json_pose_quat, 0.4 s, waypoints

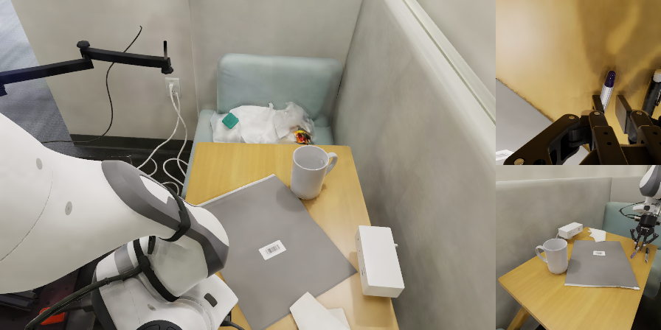R 361 -95 16, 3 48 -88, -100 7 0, 20. Camera 435 -380 713, 5 70 -71, 100 -8 0
{"arm": {"position": [0.361, -0.095, 0.016], "rotation": [0.181, -0.660, 0.709, 0.169], "gripper": 0.020}}

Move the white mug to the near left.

{"arm": {"position": [0.363, -0.098, 0.049], "rotation": [0.180, -0.659, 0.711, 0.168], "gripper": 0.019}}
